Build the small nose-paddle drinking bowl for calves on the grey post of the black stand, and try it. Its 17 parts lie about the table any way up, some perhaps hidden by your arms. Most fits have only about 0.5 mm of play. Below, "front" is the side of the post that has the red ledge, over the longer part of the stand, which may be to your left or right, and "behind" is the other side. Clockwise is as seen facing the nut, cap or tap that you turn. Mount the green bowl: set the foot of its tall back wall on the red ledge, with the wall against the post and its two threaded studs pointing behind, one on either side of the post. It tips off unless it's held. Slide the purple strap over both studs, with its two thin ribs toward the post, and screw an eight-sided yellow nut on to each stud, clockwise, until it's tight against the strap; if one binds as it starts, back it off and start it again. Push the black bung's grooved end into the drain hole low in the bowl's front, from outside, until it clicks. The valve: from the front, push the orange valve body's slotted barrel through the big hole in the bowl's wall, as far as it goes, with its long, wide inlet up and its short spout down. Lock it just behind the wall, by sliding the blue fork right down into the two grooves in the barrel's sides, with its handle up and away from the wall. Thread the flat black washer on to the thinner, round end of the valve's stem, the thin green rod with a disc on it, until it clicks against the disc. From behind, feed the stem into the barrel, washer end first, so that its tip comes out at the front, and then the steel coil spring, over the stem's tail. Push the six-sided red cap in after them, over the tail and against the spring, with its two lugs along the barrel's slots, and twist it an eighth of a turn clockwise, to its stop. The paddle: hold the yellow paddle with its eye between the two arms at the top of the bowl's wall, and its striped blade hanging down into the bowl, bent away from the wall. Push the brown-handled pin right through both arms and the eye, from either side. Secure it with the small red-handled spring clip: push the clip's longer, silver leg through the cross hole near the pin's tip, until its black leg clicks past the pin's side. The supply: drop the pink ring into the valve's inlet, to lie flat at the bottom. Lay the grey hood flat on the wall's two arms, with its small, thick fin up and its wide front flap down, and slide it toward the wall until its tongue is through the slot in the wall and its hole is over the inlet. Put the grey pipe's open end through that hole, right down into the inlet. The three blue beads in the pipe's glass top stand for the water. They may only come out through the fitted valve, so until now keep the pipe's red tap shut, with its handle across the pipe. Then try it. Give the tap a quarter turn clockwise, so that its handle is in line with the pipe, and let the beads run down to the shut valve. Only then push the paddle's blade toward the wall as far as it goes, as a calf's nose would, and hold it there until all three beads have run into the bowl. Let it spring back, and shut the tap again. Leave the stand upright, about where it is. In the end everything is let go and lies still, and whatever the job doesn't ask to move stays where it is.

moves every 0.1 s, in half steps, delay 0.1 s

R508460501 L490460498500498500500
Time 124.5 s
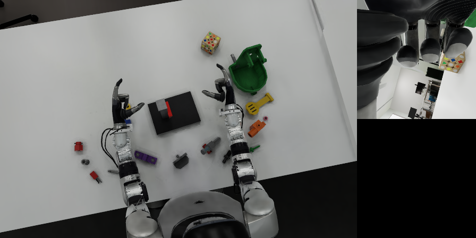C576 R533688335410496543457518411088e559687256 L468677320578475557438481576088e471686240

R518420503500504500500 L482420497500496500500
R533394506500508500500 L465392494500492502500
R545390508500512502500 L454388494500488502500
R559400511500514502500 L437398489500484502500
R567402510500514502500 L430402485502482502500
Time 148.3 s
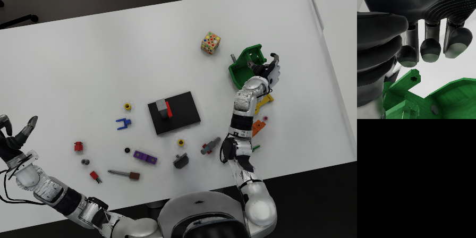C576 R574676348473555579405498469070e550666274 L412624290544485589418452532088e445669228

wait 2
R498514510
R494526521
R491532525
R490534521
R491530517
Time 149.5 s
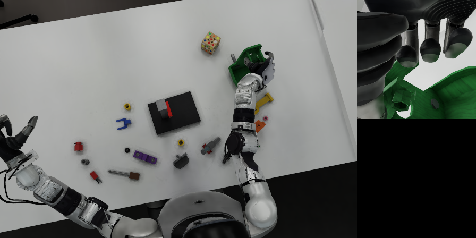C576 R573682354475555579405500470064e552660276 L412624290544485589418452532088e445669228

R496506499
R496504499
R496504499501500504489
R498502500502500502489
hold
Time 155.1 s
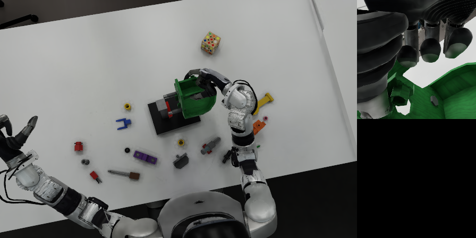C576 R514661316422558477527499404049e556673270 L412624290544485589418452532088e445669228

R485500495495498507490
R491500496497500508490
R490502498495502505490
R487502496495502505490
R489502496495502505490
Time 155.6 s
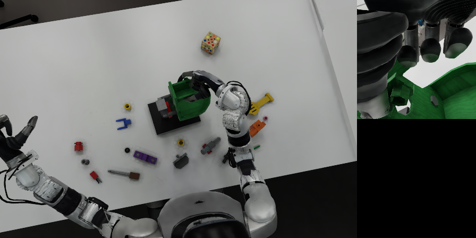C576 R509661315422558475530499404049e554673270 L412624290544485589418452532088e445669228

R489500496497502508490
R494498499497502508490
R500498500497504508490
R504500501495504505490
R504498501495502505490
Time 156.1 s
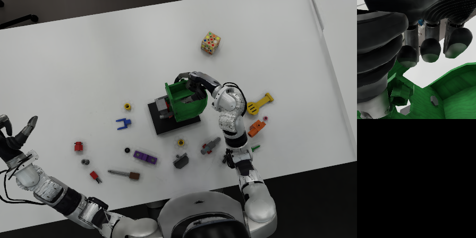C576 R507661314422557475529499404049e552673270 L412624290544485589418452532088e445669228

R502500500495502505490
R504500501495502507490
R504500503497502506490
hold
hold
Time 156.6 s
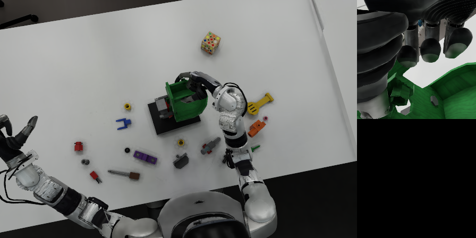C576 R508661314421556476528498404049e552673270 L412624290544485589418452532088e445669228

hold
hold
hold
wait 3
R498502498500500502490
R497502495499498504490
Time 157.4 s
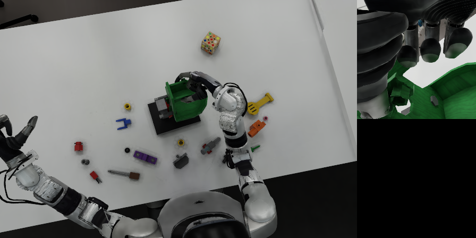C576 R507661314420555476528498404049e552673269 L412624290544485589418452532088e445669228

R497500495
R494496497
R494498497
R494498497
R492498497
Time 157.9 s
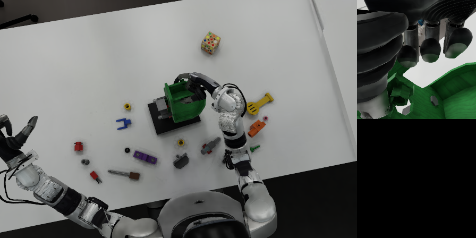C576 R507661314419554475529498404049e552674269 L412624290544485589418452532088e445669228

R491498494
R491498494
R491498494
R491500496
R491500496
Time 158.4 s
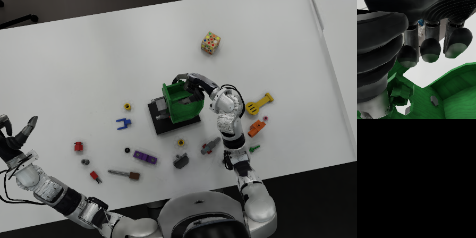C576 R505661313419553475529499404049e551674269 L412624290544485589418452532088e445669228

R494500497
R496500497
hold
hold
hold
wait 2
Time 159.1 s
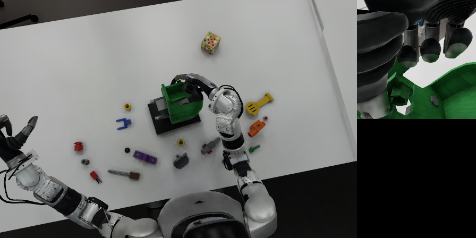C576 R504661313419554475529499404049e550674269 L412624290544485589418452532088e445669228

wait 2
R500502500
hold
R498504500
R498506500
R500508500
R500510502
R500508502
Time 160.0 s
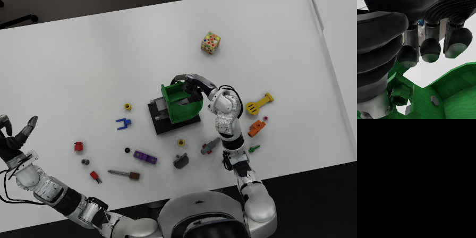C576 R504662313420554475529499404049e550674269 L412624290544485589418452532088e445669228

R502506502
R502506502
R502506502
R500506502
R500506502
R502506502
R502506500
R502506500
R500504500
R500506502
R500506502
R502504502
R502504502 L509514497496494513500
R502504502 L519528493493488527500
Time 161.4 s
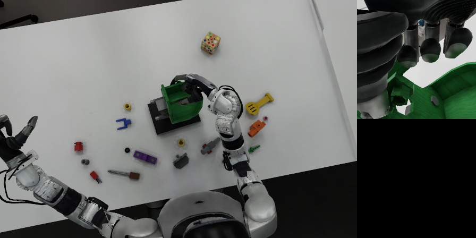C576 R504662313420554475529500404049e550675268 L412624290544485589419451532088e445669228

R500504500 L530534491493484539492
R500504500 L534534492494484544492
R500504500 L534532490496486544493
R502504502 L532532490496488546500
R502504502 L532532490498490546494
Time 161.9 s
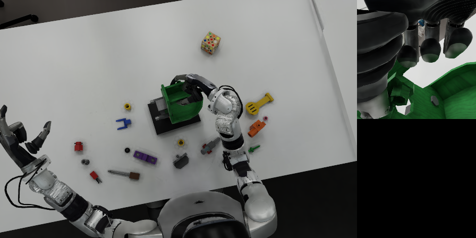C576 R504662313420554475529500404049e550675268 L417633288535502594432432527079e447675221

R500504500 L532534492500490547495
R500504500 L532536492500494547494
R500504500 L530536491500494547500
R502504502 L528538491500496545495
R502504502 L526540490502498545500
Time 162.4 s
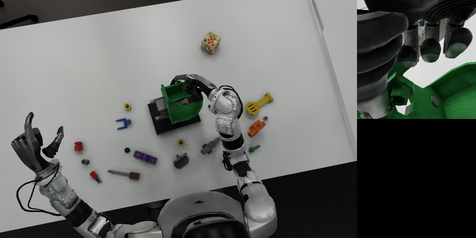C576 R504662313419554475529500404049e550675268 L424640286526514595458413525069e449677216

R502504502 L526540489502500545495
R500504500 L526542489500502545500
R500504500 L526540489500504545494
R500504500 L526540490502504545500
R502504500 L524540488502506545495
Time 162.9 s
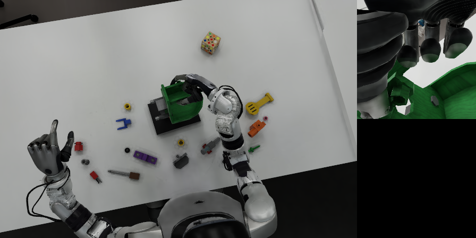C576 R504662313419554475529500404049e550675268 L431649284521521595491403524059e449678213

R502504502 L524540488500508545500
L523540488500510545494
L523540488500510543500
R500504500 L523542488498512542495
R500504500 L523542488499514540500
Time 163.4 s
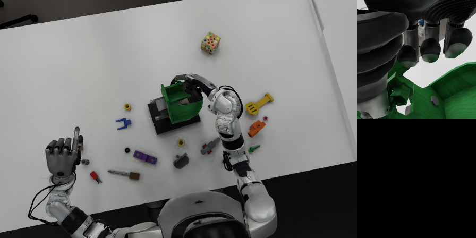C576 R504662313419554475529500404049e550675268 L438657282520527594526406521049e448675212

R502504502 L523540488497516540494
R502504502 L523542488497516540500
R502504500 L523542488495518540495
L522540490497518540500
L522538490495520540495
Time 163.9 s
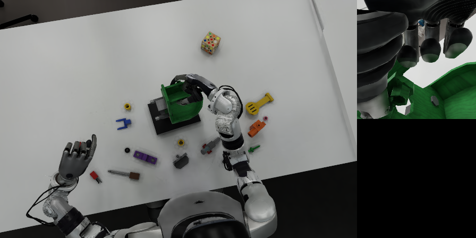C576 R504662313419554475529500404049e550675268 L443666279523536590556419518040e446672211

L524538488493520537500
L524538488491522537494
L524538488491522537495
L522538490491524537500e485464495
L524536490492524535500e484460497
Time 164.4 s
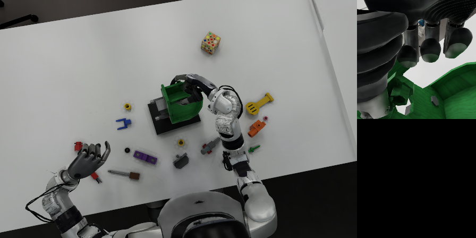C576 R504662313419554475529500404049e550675268 L449675277526549583580441510031e444668211

L524538490488524532500
L528536489487524528500
L524536490484524532500
L524536490484524532500
L524536492482524529500e491464517
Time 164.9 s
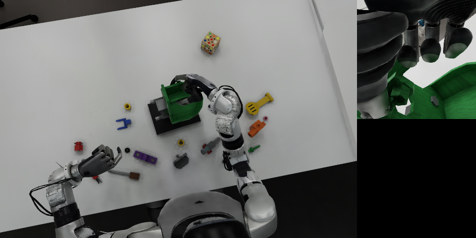C576 R504662313419554475529500404049e550675268 L455683274527565571593464498031e441662212

L524538490479524529500e490462521
L526538490477522526500
L528540489475522524500
L524542488473520528500
L522542490472520530500
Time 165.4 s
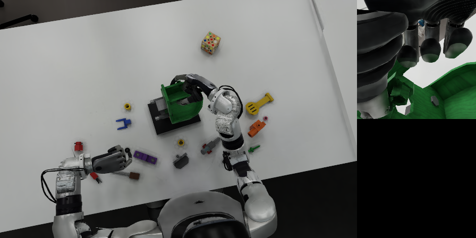C576 R504662313419554475529500404049e550675268 L461691272524581554597484482031e440656218

L520540489471518525500
L516538489474514522500
L512534488477510516500
L506524491486504510500
L507518495488502508500
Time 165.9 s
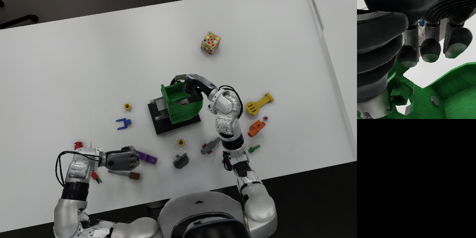C576 R504662313419554475529500404049e550675268 L466698270515592536596496471031e440653225

L508514499489502506500
L510510502490504508500
L508512501490504508500
L508514501490504508500
L508512501491504506500
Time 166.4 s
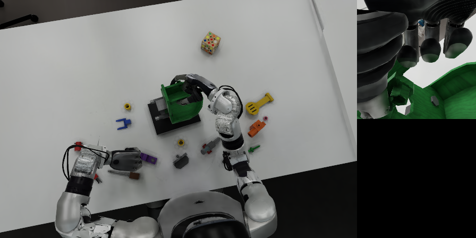C576 R504662313419554475529500404049e550675268 L467701268510596527594500467031e441652229

L504508503493502503500e503490517
L501502506e502490511
L501498506
L499498506
L501496508
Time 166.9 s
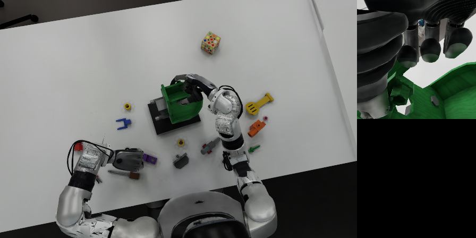C576 R504662313419554475529500404049e550675268 L468703267508597522593501464031e441651232

L500496510
L501496508
L501496506
L503496505
L502498502
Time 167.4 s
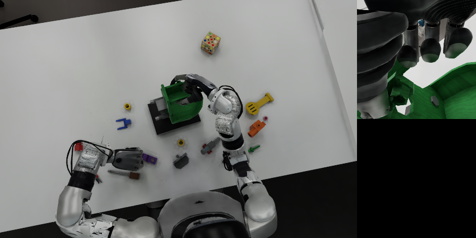C576 R504662313419554475529500404049e550675268 L468703268508597523594500465031e441651232

hold
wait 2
L516510499
L533520496502498500500
L536526494
L530528493
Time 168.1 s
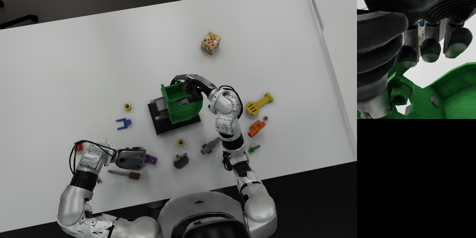C576 R504662313419554475529500404049e550675268 L471705268508597524594501466031e442652232

L518528499e504502513
L510528500e503498515
L502526498498500500494
L497524493496500501494
L499516496498500500492
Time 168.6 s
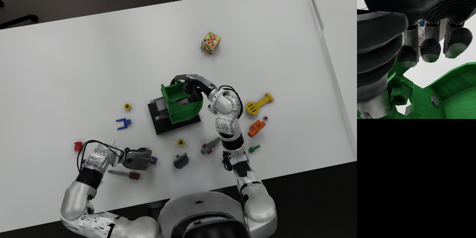C576 R504662313419554475529500404049e550675268 L475710269508596525594501466026e442653234

L499512496498500502494
L499508496e501494506
L497508495e501492506
L499504494
L497506493
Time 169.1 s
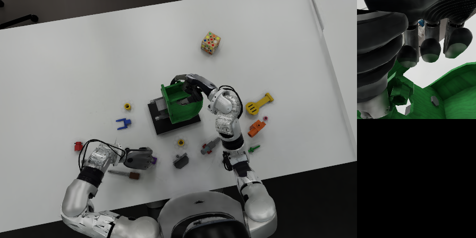C576 R504662313419554475529500404049e550675268 L475711269508596525594501466019e443653235

L497502495
L497504495
L497502495
L496502497
L498502498
hold
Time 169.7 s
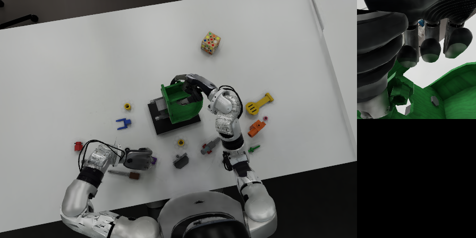C576 R504662313419554475529500404049e550675268 L475711269508597525594501466019e443653235

L500502498498500500483
L500502498500500500483
L500500500500502500490
L502500500500502500490
L500500500500500500490
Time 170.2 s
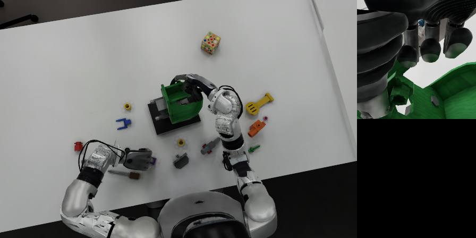C576 R504662313419554475529500404049e550675268 L475711268508597524594501466013e442652235

L502484500
L502468500
L502442502
L505424505
L506444503
L508472499
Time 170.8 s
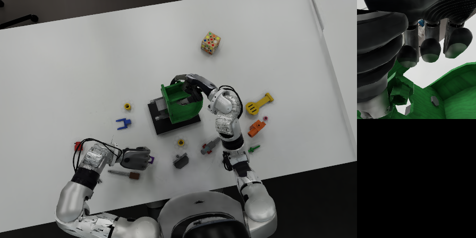C576 R504662313419554475529500404049e550675268 L474703269506597524594503466013e442648234

L506490499
L504492503
L504492503
L503492505
L504494503
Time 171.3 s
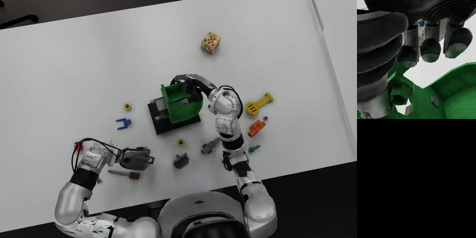C576 R504662313419554475529500404049e550675268 L474701268507597523594502466013e442647233

L502496502
hold
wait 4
L499500508492490490490
L497500516485480483490
L494500521478470478490
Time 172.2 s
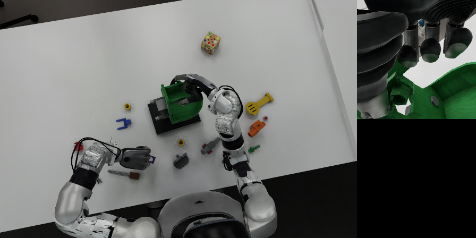C576 R504662313419554475529500404049e550675268 L475700269510597522595498468013e442647234

L496500520476468477490
L497500516474468477490
L497498516474470477490
L498498514472470477490
L498498514472468477490
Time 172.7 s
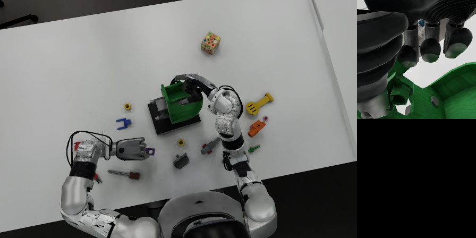C576 R504662313419554475529500404049e550675268 L475699274523597509597478492013e444650238

L498496514474468475490
L499494514474468475490
L500494512474468475490
L500494512474470477490
L500494512474470477490
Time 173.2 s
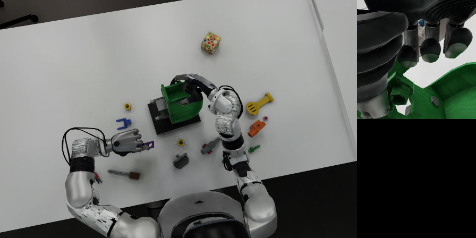C576 R504662313419554475529500404049e550675268 L475697278540592499590461520013e446653241

L500494512472470477490
L500494512472468477490
L502494513472468477490
L502492513474468475490
L503488517474470475490
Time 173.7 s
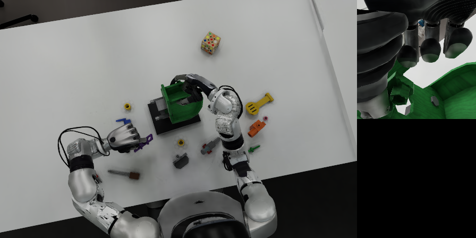C576 R504662313419554475529500404049e550675268 L475695281555583494575454547013e447656243

L503488517474470475490
L505488517474470475490
L503488517474468475490
L505484519476468473490
L502484521476468473490
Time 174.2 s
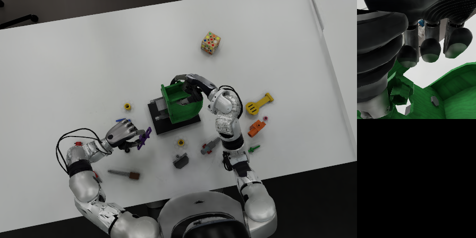C576 R504662313419554475529500404049e550675268 L476692285570571494553453571013e447659242

L506488521474470473490
L504490523472468475490
L504492523472468475490
L504492523472468475490
L504494523472470475490
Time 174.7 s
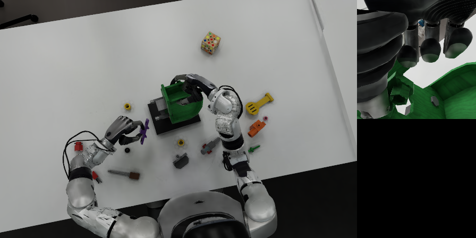C576 R504662313419554475529500404049e550675268 L477688291583556502526460588013e444657237

L502494525472470477490
L503492529472470477490
L503490531472468477490
L505492531472470475490
L504494533474470477490
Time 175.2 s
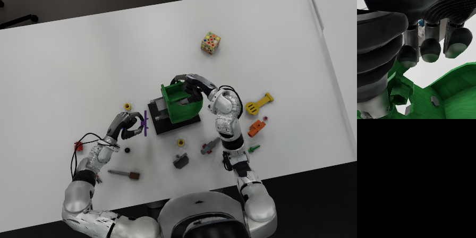C576 R504662313419554475529500404049e550675268 L477685297590541513498476597013e443654235

L504492535474470477490
L504494533475472479490
L505496529479476482490
L506496525484482487490
L507496518492490490490
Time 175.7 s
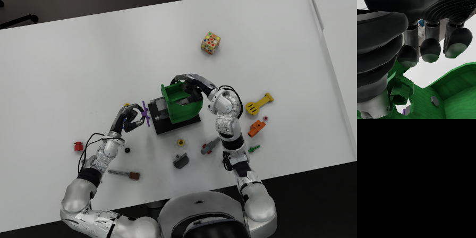C576 R504662313419554475529500404049e550675268 L477683305592530526475495597013e443652236

L512498512497496495490
L515498509
L519498507
L519498506
L519498506
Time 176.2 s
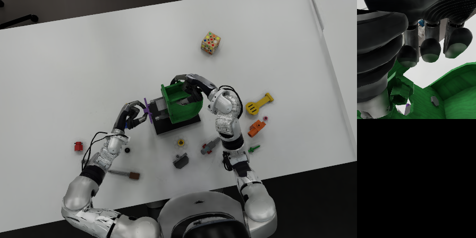C576 R504662313419554475529500404049e550675268 L479683307592528528471498596013e443652237

L513498504
L509498504
L506498501
L506498501
L506496501
L506496501
L504498501
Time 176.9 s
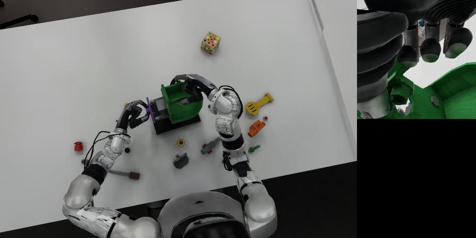C576 R504662313419554475529500404049e550675268 L481683308592528528471499596013e444652238

hold
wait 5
L500500498500496498490
L501500496501494494490
L500502498501494496490
L502502498
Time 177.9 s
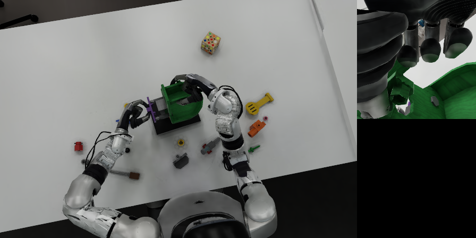C576 R504662313419554475529500404049e550675268 L482682308592527530470498595013e444652238

hold
L504502501
L506500501
L508498501
L510500500
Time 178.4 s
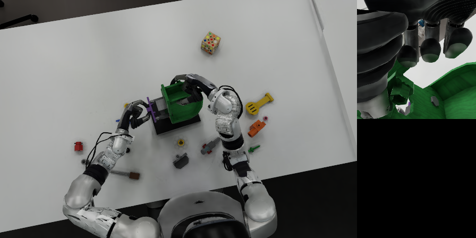C576 R504662313419554475529500404049e550675268 L482683308591527531468498595013e444652238

L513500498
L514500499
L516502499
L518500499
L518498499
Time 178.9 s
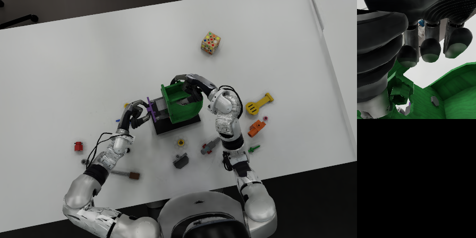C576 R504662313419554475529500404049e550675268 L482683308591527532467498594013e444652238

L516500501
L516500503
L516500503
L512498502
L512498502
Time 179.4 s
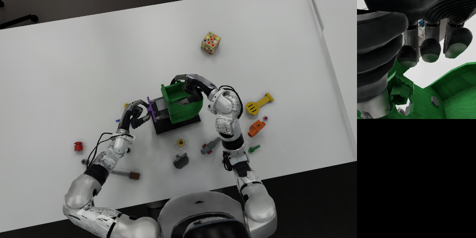C576 R504662313419554476529500404049e550675268 L482683308590527533467498594013e444652238

L512500502
L512500502
L512498502
L512498502
L512500502
L512500502
L512498502
L512498502
L512498500
L512498500
L510500500
L509500497
L507500495
L507500493498506498490
L507498493498506498490
L505496495
L502494498
L502494502
L499496504
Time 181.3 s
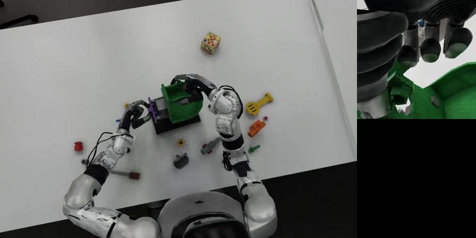C576 R504662313419554476529500404049e550675268 L482683308591527530469498595013e444652238

L499496506
L501500504
L502502502
L504504499
L507504497
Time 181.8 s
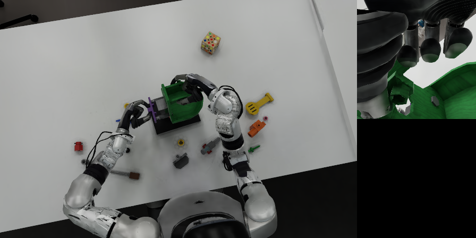C576 R504662313419553476528500404049e550675268 L482683308592527529470498595013e444652238

L509504497
L508502499
L510502500
L512500502
L511500504
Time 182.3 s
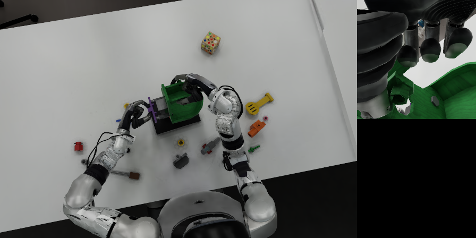C576 R504662313419553476528500404049e550675268 L482683308591527531468498595013e444652238

L513498504
L513500504
L511498504
L509498504
L510498502
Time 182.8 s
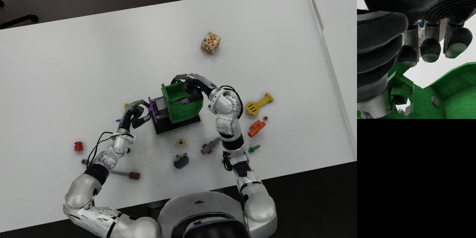C576 R504662313419553476528500404049e550675268 L483683308591527531468498595013e444652239

L510498502
L512500502
L512500502
L512498502
L510498502
L512498502
L512498502
L512498502
L512498502
L508500501
L502500500
L498500498
L497502495
L493502495
L489502496
L491502496
